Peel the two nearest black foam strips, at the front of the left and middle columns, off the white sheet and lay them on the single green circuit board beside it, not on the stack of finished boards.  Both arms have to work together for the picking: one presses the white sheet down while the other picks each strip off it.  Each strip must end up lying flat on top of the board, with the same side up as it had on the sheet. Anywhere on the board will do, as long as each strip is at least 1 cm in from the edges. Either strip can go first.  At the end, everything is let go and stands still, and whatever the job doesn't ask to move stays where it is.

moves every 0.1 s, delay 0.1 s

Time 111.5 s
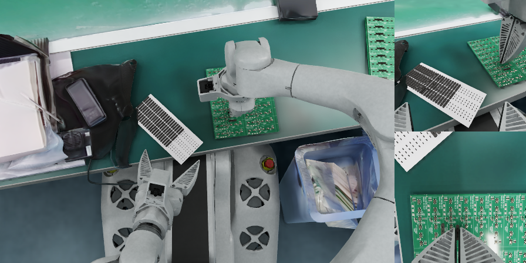C574 R524815355499600500489500599003e583701307 L486799321513563576598502482119e417765200

L499497503
L500498502
hold
hold
R499502500
R500504501
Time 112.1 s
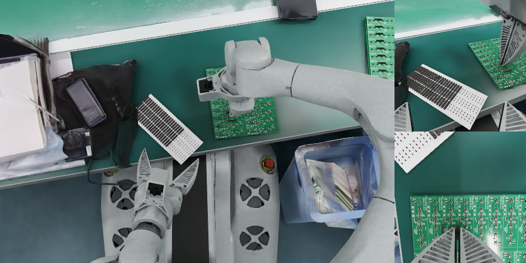C574 R523815355499600500489500599003e583702307 L485798322513563577598502482119e417765200

R500504501
R500503501
R500502501500499500514
R500501501500499499507
hold
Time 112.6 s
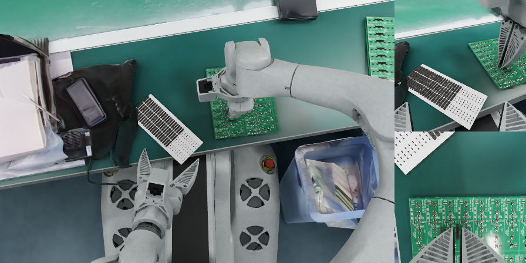C574 R522816355498600500488500599012e583702307 L485798322513563577598501482119e417765200

R503500500
R504500500
R503500501
R502500501
R501494501
